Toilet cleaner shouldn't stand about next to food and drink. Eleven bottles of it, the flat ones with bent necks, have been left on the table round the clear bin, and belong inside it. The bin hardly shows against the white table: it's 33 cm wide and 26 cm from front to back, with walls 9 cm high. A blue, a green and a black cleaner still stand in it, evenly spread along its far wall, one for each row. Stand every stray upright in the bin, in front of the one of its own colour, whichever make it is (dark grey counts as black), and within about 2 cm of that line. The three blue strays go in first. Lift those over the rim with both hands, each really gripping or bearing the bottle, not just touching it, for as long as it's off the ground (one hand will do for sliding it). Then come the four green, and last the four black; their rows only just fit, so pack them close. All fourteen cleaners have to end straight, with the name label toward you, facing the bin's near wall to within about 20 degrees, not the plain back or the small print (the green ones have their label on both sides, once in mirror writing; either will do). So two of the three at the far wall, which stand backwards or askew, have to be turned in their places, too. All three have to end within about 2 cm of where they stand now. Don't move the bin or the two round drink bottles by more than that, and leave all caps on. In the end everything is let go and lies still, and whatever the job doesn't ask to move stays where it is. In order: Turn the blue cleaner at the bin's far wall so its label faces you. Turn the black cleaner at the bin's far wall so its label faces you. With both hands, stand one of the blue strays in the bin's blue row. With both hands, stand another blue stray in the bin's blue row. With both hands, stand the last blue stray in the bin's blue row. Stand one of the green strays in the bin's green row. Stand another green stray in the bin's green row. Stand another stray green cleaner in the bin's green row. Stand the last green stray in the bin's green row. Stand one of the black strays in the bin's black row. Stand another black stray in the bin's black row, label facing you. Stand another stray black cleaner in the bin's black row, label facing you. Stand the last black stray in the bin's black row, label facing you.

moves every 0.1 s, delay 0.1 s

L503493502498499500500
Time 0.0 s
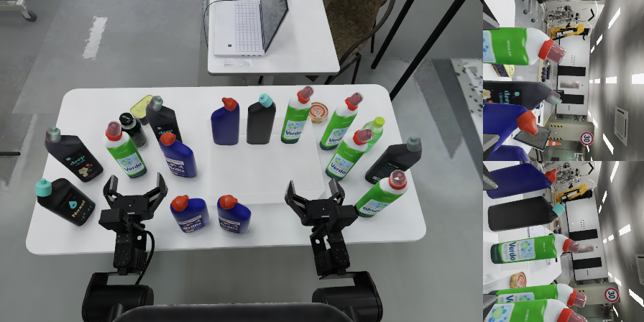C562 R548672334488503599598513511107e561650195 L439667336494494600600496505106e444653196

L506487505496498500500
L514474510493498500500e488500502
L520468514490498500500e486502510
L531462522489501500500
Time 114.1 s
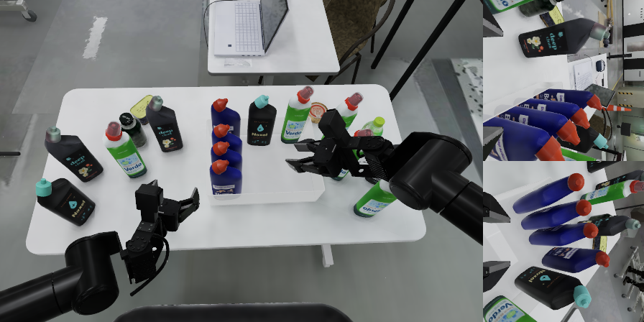C562 R537664343433563540551499586047e617603251 L463673328517542589598500482097e385622233

R510503497500512501500e505505486 L483494506501498500500
R513502499501517502500e506505484 L485496505500498500500
R514504497501518502540 L477494508500497500500
R515506496501518501540 L472492511500496500500
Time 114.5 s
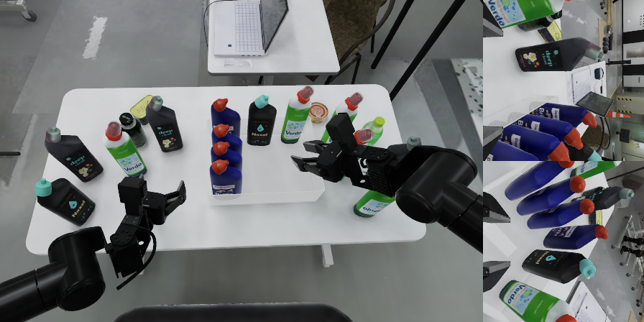C562 R542664344442560555569499573052e620604246 L455671331514541590599499485097e382618232

R512503497501515501535 L467490513500494501500
R510503496500513501517 L465490513500494501500
R510503498501512501507 L463490514501494501500
R505503497501507501500 L476494509501496501500
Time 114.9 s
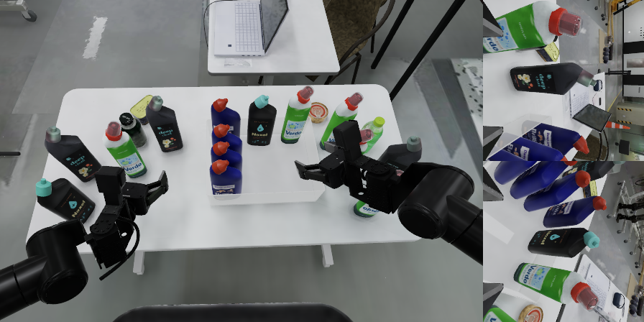C562 R547664344455558568583499555092e621604242 L443667335508541591600499492097e379613231

R506503497500508501500 L476495508500496500500
R509501499501511501500 L470495510499494500500
R509502498501512500500 L463493513500493501500e495493494
R510503498501515500500 L469494511500493501500e497495495
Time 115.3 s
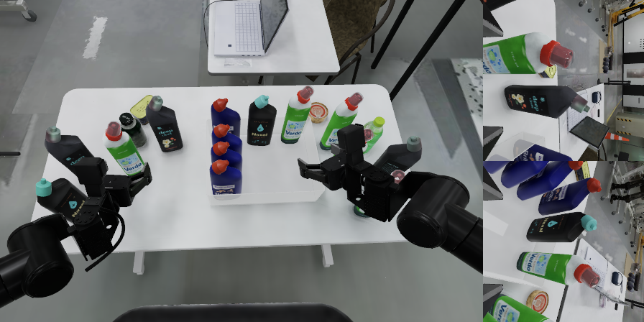C562 R550664344465556575590500543093e622605240 L432664339502541591600499498097e377609230

R511502498502517501500 L471498508498493500500
R511503497502518502500 L483500504498496500500
R511504497502518501500 L492498503
R510503498502518501500 L498501500
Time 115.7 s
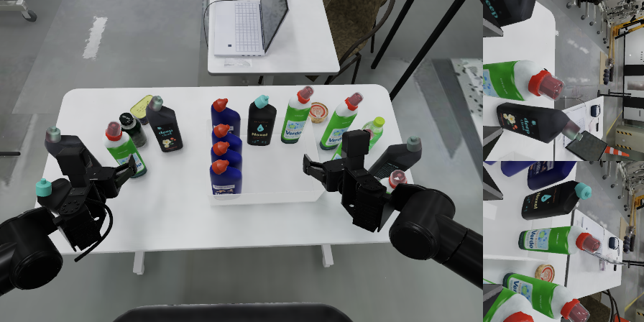C562 R556664345486552584598499517093e621608238 L424663342496542591600499505097e376607229

R510502498502518501500 L498501500
R510502498502518501500 L498501500
R509502498502518501500e486524499
R510503498502518500500e484525499
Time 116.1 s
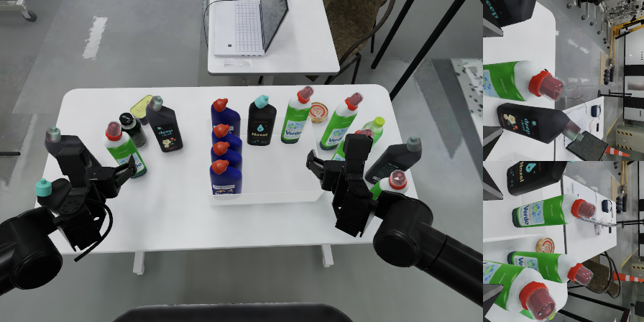C562 R562663345509549587599499490093e617614239 L423663342495542590600499505097e376607229

R510505497502519500500
R510504498502519500500
R509502499502517500500
R505502500501510500500
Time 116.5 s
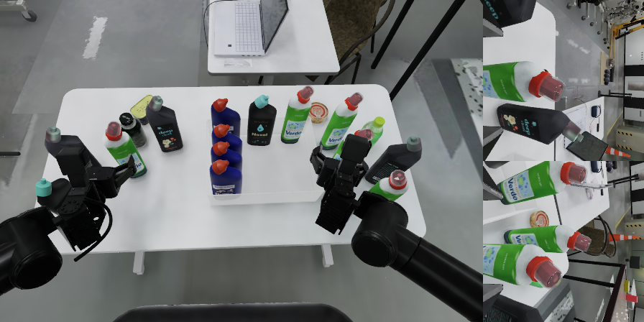C562 R568663345534545583593499463093e611623239 L423663342495542590600500505097e376607229

R504502500501508500500
R508501499501510500500
R506502499501511500500
R504501500501508499500e486514499
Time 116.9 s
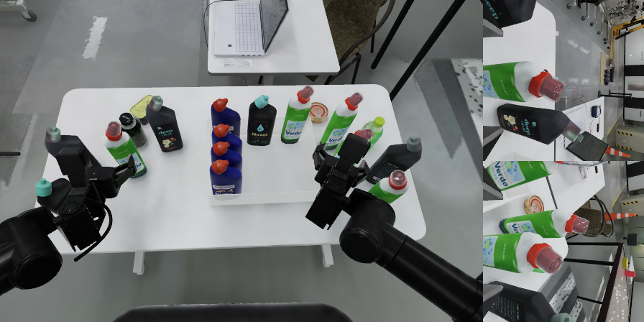C562 R571663345546544578586500449093e606628241 L423663342495543590600500505097e376607229

R504500501501507500500e485514498
R507503498500510500500
R504504498500507500500
R499502499
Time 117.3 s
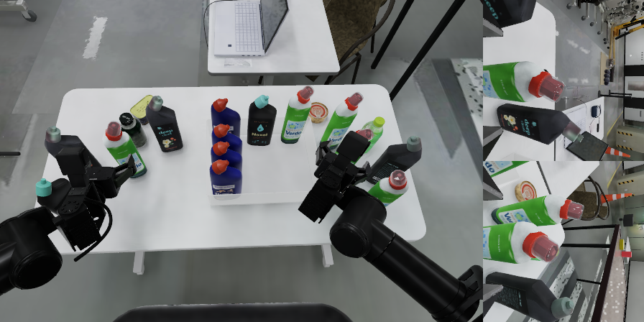C562 R573663345555542572580500440093e601632241 L423663342495543590600500505097e376607229

R500501500
hold
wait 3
R507505508
R514510516
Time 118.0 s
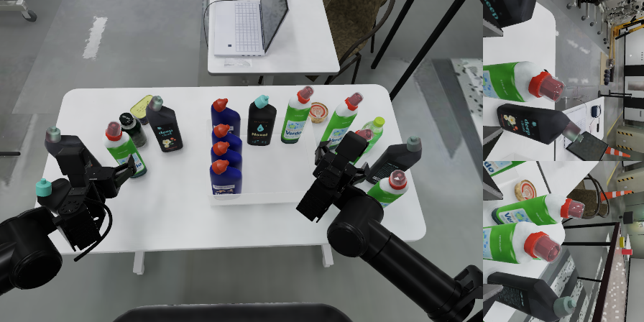C562 R573664345555542572579500439093e600633242 L423663342495543590600500505097e376607229

R520513522
R521514525
R517511521e491505505
R513508516e491505503
